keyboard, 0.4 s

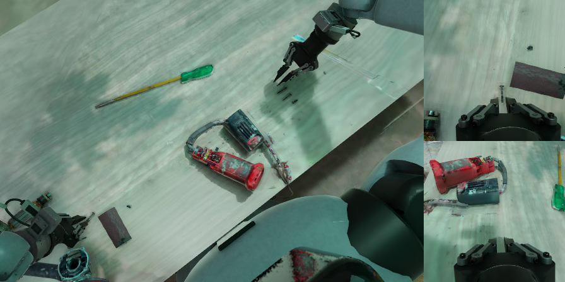R 180 951 380, -54 75 -40, -59 0 81, 14. L -332 999 11, 21 95 24, 75 0 -66, 13. Camera 1011, 0 98 22, 100 0 0

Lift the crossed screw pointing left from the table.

R> a30 r18 x1 L> f3 x13
